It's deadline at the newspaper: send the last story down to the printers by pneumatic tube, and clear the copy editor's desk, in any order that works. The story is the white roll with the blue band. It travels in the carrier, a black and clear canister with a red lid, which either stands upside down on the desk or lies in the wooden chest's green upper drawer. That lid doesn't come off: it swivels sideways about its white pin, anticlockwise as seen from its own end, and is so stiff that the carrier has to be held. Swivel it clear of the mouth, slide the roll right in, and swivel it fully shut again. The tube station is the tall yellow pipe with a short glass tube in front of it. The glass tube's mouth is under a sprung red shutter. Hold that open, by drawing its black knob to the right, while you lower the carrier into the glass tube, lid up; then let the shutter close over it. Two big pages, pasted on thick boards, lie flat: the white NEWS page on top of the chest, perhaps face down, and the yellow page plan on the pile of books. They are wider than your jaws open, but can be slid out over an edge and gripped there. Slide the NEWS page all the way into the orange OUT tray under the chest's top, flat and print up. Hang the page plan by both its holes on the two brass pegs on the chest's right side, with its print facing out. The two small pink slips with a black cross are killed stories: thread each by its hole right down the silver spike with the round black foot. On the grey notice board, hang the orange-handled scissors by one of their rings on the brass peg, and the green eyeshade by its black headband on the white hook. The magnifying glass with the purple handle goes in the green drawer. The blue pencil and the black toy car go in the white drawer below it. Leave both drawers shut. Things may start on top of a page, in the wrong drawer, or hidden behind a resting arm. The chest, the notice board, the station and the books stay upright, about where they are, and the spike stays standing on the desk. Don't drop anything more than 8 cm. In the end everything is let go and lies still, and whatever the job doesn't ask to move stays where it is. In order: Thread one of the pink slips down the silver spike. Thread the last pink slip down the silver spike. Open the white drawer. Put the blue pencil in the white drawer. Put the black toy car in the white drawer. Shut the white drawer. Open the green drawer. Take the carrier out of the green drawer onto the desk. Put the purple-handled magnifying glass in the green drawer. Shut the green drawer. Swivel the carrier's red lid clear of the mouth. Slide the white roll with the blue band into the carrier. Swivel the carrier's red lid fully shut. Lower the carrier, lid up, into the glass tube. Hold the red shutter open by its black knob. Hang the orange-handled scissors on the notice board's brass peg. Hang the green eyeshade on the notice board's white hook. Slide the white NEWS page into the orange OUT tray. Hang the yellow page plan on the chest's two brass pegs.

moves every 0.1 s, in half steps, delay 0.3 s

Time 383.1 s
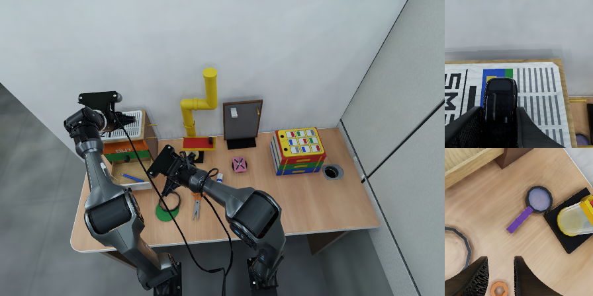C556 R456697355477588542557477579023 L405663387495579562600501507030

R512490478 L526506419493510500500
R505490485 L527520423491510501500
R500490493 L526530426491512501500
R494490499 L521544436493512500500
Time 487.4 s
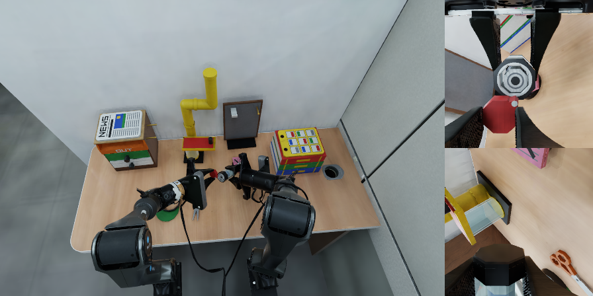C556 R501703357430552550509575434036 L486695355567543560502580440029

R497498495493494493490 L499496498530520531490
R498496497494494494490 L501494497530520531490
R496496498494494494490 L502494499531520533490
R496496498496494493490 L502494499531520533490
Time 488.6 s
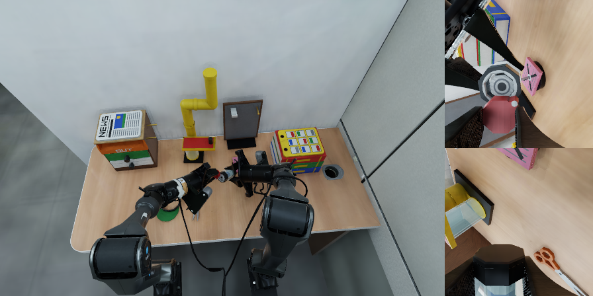C556 R501703357433564537521565427036 L489694354566547558451586486029

R496496498495492492490 L501500497530520531490
R496498498495492492490 L500502496528520532490
R496498498496492493490 L500502496529520534490
R496498498496492493490 L500504496529520534490
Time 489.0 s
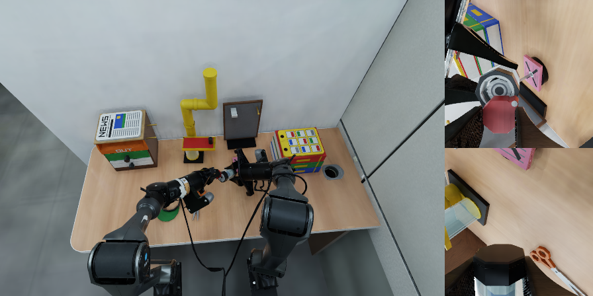C556 R501702357434568534525562425036 L490693353566548558438578506029

R496498498496492493490 L500504496529520534490
R496498498495490492490 L500504496528520532490
R496498498495490492490 L497506495528518532490
R496498498496490493490 L498506494528518532490
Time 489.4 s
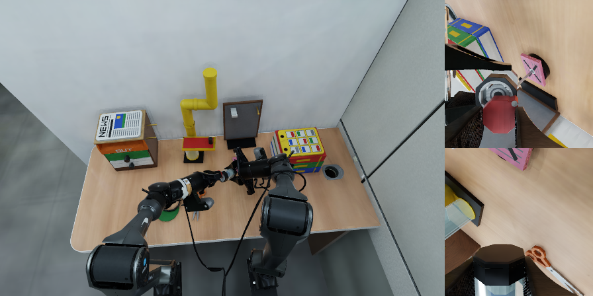C556 R501702357436571529529557423036 L491693352565550557427563528029

R495498496496490493490 L498506494529518534490
R495500496495490492490 L497508492526518533490
R494502494495490492490 L496510491526518533490
R494502494495490492490 L496512491526518533490
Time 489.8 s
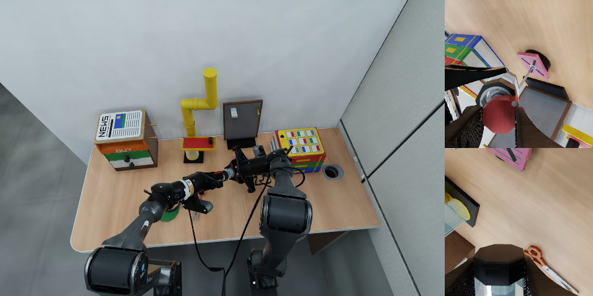C556 R502702358437574525533554423036 L492693351564551558423548543029

R496502493495490492490 L496512491528520532490
R496500493496492493490 L495510492523516528490
R495500496497492495490 L496508493519512521490
R495500496498492497490 L495508496510506515490
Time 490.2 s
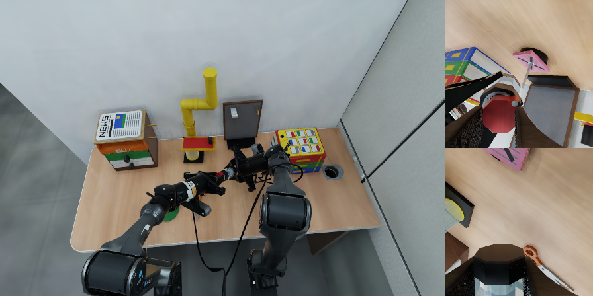C556 R502702357440577521537550422036 L493694350562552558423527558029

R495500496501494497490 L493508497505502508490
R495498496 L493506497
R495498496 L493506497
R495498496 L493506497
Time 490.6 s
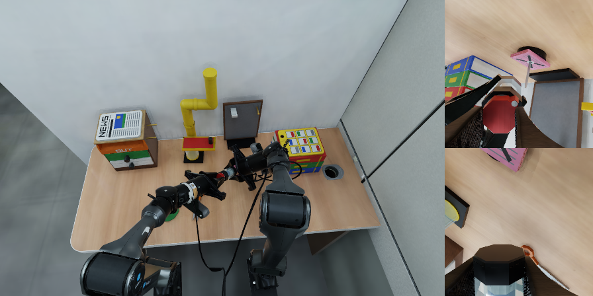C556 R502702357441578519539548421036 L493694349562552559425518563029

R495498496 L493506497502502506490
R498498497 L496504498502502506490
R498498497 L496504498
L496504498
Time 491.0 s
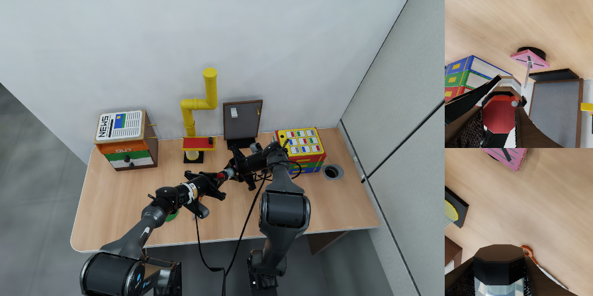C556 R501702357441579518540548422036 L493694349561552559424518563029

L497504499
L499504498
L497504499
L499504498
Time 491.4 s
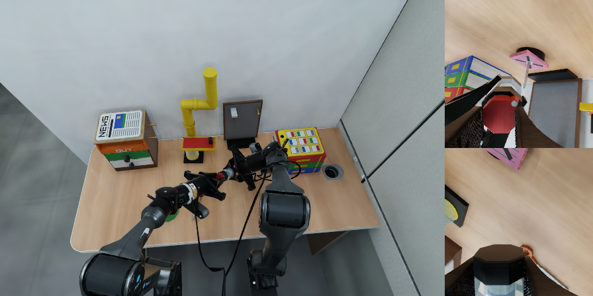C556 R501702357441579518540548422036 L493694349561553559424518563029

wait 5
L500504500501500502518
L500504500501500502518
L498502501500500500515
R509506511499506498490 L502490503495494489500
R508504512500508500490 L504490502493492485500
R507504510500508500490 L504490502494494487500
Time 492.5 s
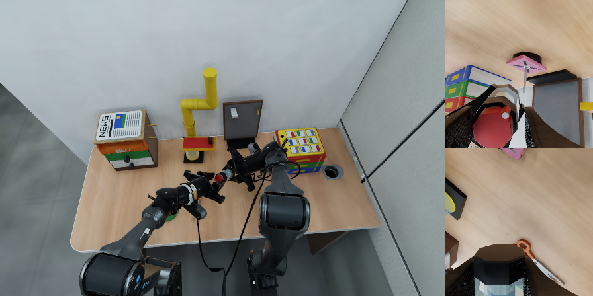C556 R500701356440579516543548424036 L492696348559555559426509567046

R507504510500506500490 L506490501495496489500
R504504509 L498486497497496492500
R504504507 L491484489
R503508508504502495490 L478480481500500500500
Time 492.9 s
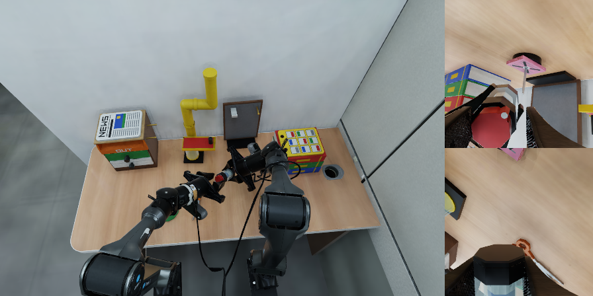C556 R500701356440579516543548424036 L492696348560554558425514564046

R502512506509500492490 L473480472498502504500
R496522505518496484490 L478502476
R496518500516496487490 L489508483
R497508499512494492490 L495508492
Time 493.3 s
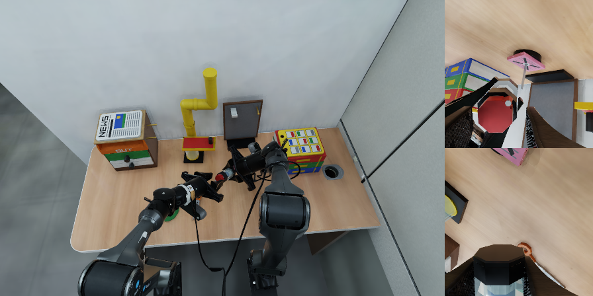C556 R501702357442579519542549423036 L489693347560554559424516563046

R499498498507496496490 L497502495
R498494501505496497490 L498500497
R498494501 L498500497
R500496500 L498500497
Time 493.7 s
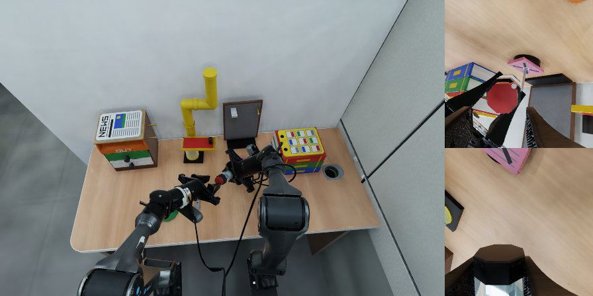C556 R500705357446581522546550427036 L488694345560555558424517563046

R500496500 L500500496
hold
hold
hold
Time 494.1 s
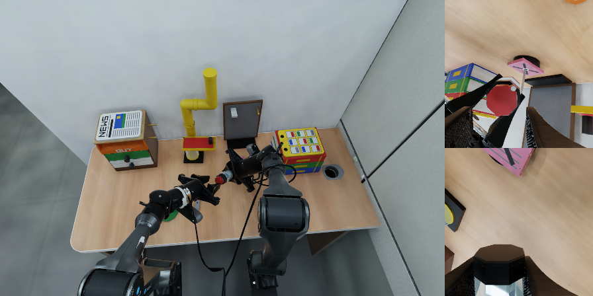C556 R500705357446581523546551427036 L488694345560555558424516563046

hold
hold
hold
R507492503506500494490
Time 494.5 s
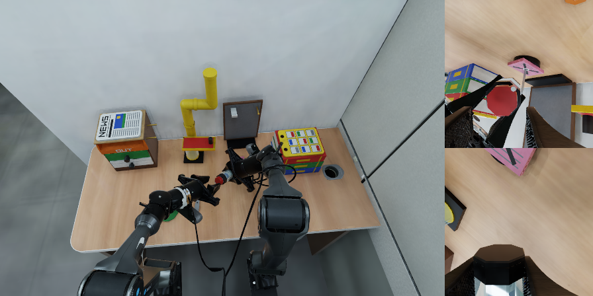C556 R500705357446581523547551428036 L488694345560555558424516563046

R513486506510498489490
R525476510517496479490
R533468514524496470490
R539462520528496465490
R543458522528496463490
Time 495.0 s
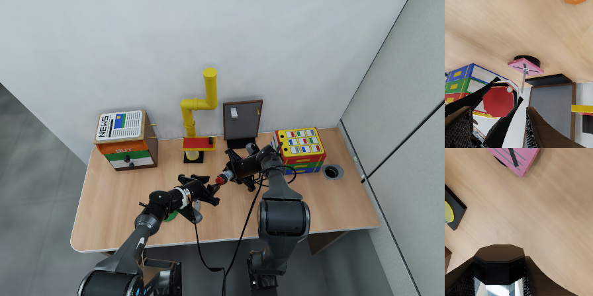C556 R502703357450583525551551431036 L488694345560555558424516563046

R536464519525498469490 L509492503498500494500
R530470516520498475490 L521486503497500488500
R521478515515500483490 L532478505496502483500
R518482512513500487490 L540474507496502479500
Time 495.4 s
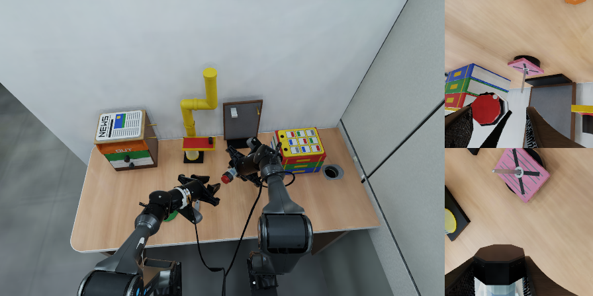C556 R507697359466587536564549442036 L488694345560555558424516563046

R513484513511502491490 L540474510497502481500
R510486512509502492490 L535476510496502483500
R509490511506502494490 L530478509497502485500
R513484513510500489490 L533476510497502485500
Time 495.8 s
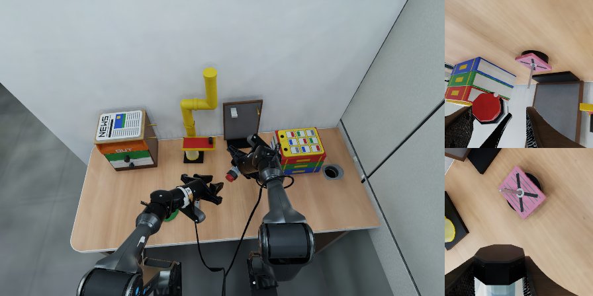C556 R510694360473587541570548446036 L492692345564551557426523563046

R519478514515500486490 L537474509498502482500
R514480515512502490490 L530478509497502485500
R510486512508502495490 L520484509499502491500
R504492509 L513490506
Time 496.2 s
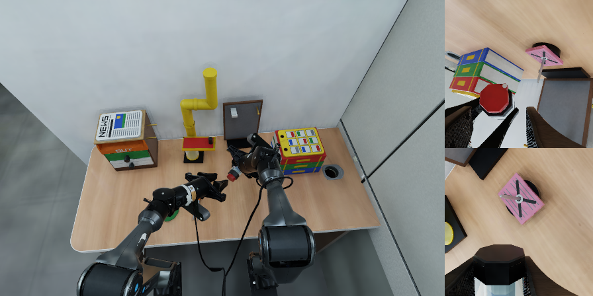C556 R512693360478587544573545449036 L496689346568547556428529563046

R502492511 L512490504
R502492511 L510492505
R504492509 L509492506
R503494508 L508494505
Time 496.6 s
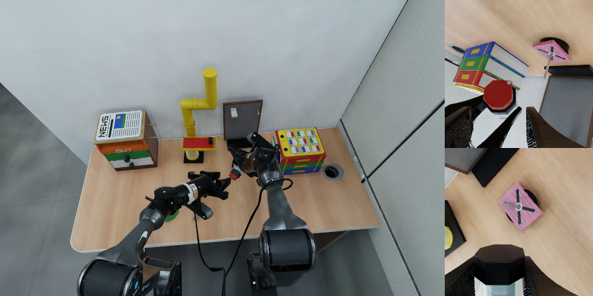C556 R512692360479587545574544450036 L497689346569546556428531563046

R502498506 L506496501
L504496500
L500498500
hold
